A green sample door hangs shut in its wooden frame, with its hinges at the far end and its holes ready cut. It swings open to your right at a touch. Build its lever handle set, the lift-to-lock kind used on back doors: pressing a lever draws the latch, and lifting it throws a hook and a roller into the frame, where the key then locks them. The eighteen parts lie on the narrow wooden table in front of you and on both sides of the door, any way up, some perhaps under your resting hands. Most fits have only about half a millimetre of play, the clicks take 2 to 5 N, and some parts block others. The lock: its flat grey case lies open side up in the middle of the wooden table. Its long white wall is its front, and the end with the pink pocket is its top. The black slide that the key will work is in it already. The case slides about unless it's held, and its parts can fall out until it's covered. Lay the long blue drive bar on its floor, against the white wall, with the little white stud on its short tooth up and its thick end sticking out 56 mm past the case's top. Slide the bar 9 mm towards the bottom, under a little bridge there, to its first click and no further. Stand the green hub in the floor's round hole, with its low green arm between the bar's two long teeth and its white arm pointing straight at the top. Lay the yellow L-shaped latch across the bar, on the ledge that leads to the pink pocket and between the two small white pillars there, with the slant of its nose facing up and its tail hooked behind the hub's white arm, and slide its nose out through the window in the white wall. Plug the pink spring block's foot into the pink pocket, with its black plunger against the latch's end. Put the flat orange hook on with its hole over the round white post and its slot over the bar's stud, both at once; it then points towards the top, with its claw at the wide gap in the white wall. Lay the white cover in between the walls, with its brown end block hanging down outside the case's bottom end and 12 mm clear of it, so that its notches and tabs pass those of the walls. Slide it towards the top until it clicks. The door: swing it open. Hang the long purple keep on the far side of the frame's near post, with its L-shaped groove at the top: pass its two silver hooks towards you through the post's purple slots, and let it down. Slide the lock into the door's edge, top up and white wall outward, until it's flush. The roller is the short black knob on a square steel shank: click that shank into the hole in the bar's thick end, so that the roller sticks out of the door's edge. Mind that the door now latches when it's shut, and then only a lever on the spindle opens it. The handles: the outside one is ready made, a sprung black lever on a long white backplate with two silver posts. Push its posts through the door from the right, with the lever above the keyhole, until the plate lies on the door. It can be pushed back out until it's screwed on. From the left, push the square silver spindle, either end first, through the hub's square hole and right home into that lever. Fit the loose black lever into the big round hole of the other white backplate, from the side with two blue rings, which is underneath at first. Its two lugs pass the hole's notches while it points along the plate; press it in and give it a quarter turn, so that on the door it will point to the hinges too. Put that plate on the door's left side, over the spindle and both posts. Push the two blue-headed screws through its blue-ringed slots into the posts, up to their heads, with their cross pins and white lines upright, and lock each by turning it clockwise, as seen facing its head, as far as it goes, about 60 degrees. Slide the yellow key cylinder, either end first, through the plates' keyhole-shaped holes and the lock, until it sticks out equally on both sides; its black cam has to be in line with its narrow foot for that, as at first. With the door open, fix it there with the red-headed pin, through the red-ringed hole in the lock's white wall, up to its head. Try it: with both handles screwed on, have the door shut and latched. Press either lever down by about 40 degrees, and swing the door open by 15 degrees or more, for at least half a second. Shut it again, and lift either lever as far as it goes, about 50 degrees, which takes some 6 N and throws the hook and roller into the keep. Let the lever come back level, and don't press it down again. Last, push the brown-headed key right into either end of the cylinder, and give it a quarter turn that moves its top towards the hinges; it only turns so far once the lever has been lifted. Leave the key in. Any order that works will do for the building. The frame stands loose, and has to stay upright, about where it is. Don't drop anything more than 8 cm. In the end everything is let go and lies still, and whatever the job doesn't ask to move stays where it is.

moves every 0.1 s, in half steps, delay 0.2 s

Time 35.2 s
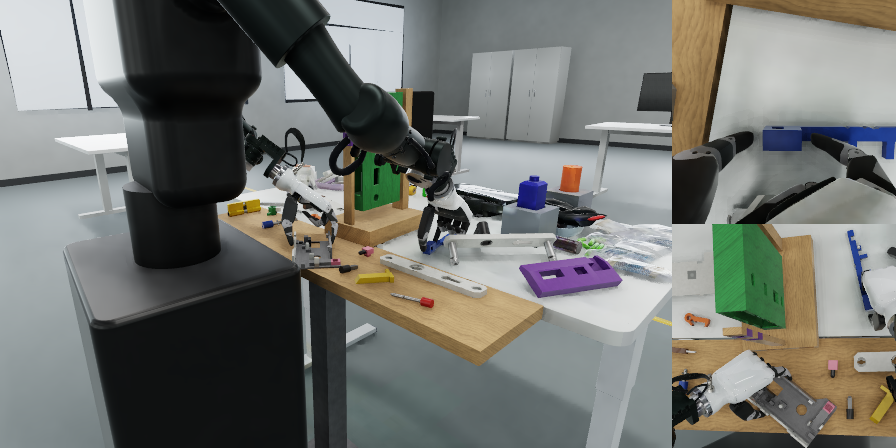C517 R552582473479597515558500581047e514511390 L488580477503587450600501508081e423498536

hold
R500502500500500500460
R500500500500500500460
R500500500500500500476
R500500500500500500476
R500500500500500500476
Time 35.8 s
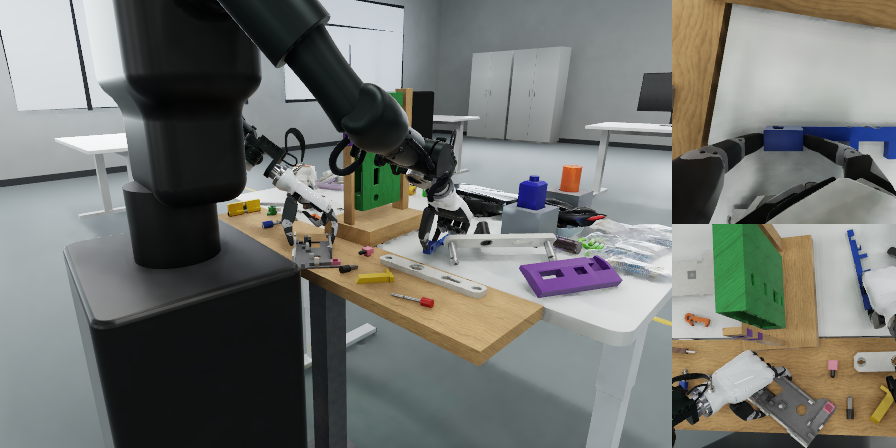C517 R552582473479597515559500581030e515510389 L488580477503587450600501508081e423498536

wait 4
R498466499502496501490
R497432498
R489406481504482498490
R473404463507466498490
R472428448502468497490
R473456441497476495490
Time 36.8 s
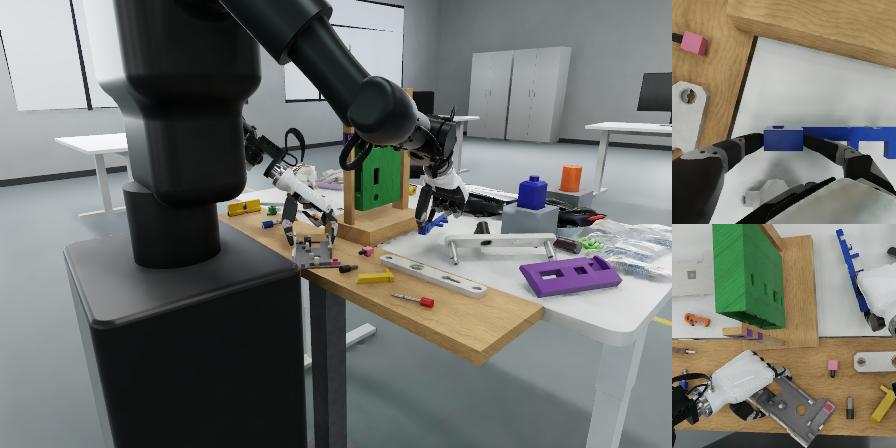C517 R548569472476596515549499587030e517507383 L488580477503587450600501508081e423498536

R465468442495476493490
R480482461495486496490
R481492457494488495490
R467496448493482492490
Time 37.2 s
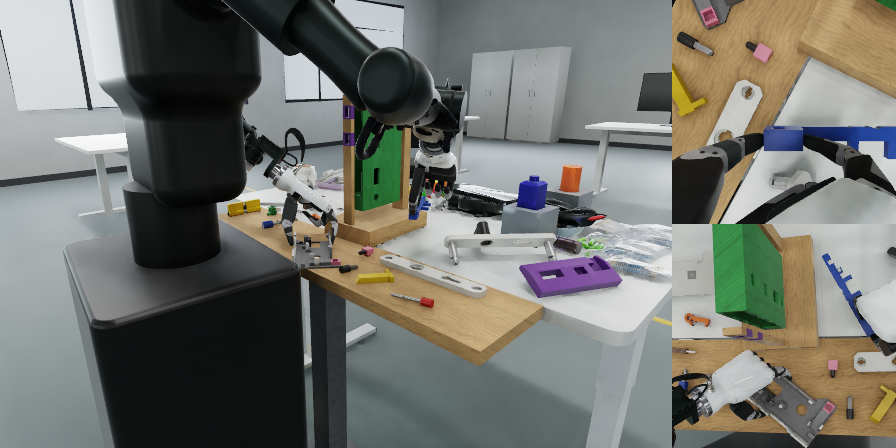C517 R541559463476597510532498595030e519501371 L488580477503587450600501508081e423498536

R458498437490478490490
R475500455493488492490
R473504456493488492490
R465510447491482488490
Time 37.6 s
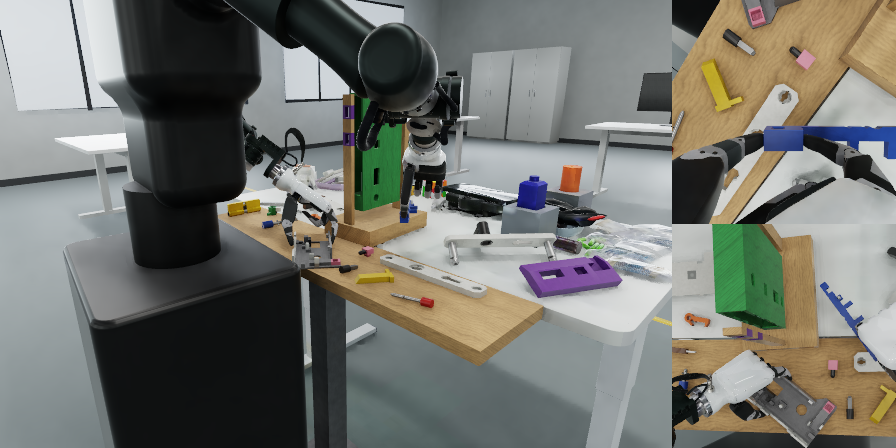C517 R534558454481598502521502598030e519496363 L488580477503587450600501508081e423498536

R460512441490480487490
R455510444491482485490
R447510451494480485490
R448508459496482489490e498464473
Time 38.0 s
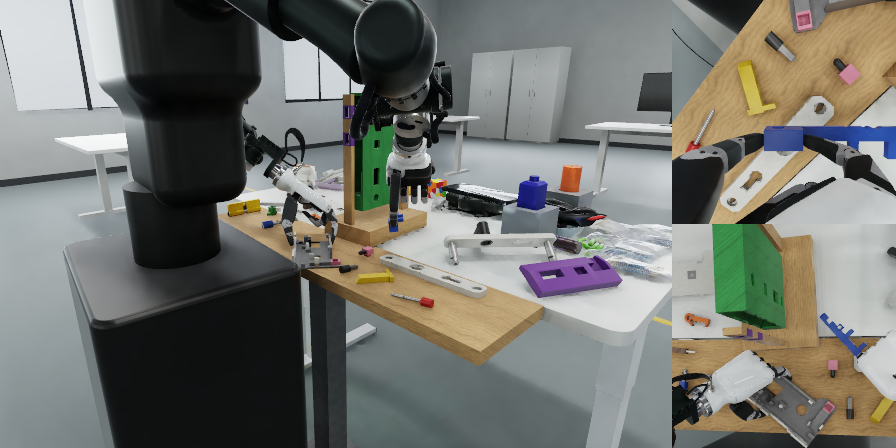C517 R527560444489599495509506599030e517492356 L488580477503587450600501508081e423498536

R444504471500488497490e500468480
R444496484504490501490
R433500485503490505490
R451502487502494504490
